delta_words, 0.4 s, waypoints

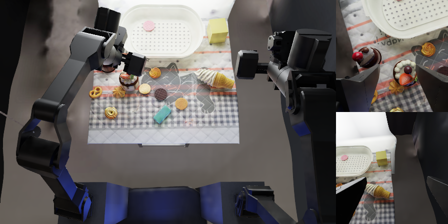R 255 573 332, 2 64 77, 100 0 -2, 86. L -144 737 407, 10 92 38, 95 3 -32, 54. Camera 862, 1 95 31, 100 -1 0

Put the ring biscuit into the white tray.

R tipaway 0 L left 18 up 6 near 57 tipnear 1 open 1
